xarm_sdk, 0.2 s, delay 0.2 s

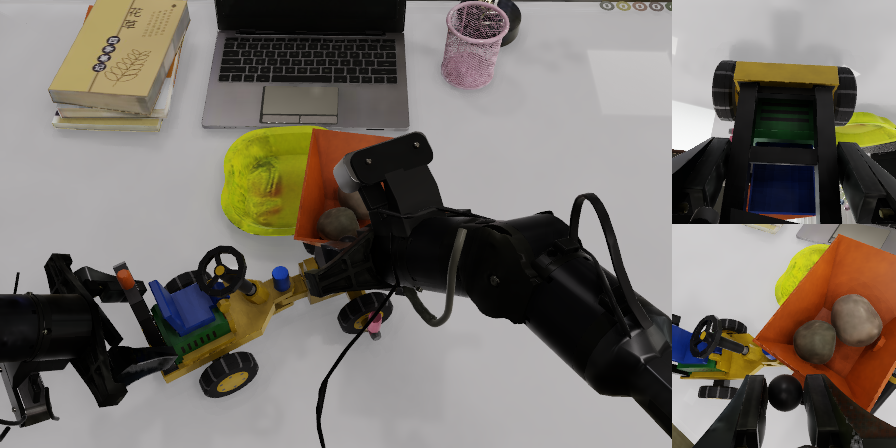R 342 -57 197, 52 48 -71, 51 -84 -20, 22. L 308 148 109, 36 -63 -69, 87 49 0, 66. Camera 6 -37 726, 56 -1 -83, -1 -100 0
right.set_servo_cartesian([341.8, -57.2, 196.6, -164.4, -42.6, 20.6])
right.set_gripper_position(213)
left.set_servo_cartesian([307.7, 147.8, 109.2, 179.7, 46.5, 119.1])
left.set_gripper_position(625)

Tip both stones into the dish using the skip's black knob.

right.set_servo_cartesian([347.0, -80.2, 191.0, -166.6, -42.0, 20.2])
right.set_gripper_position(111)
left.set_servo_cartesian([307.2, 146.6, 109.3, 180.0, 46.6, 119.3])
left.set_gripper_position(564)
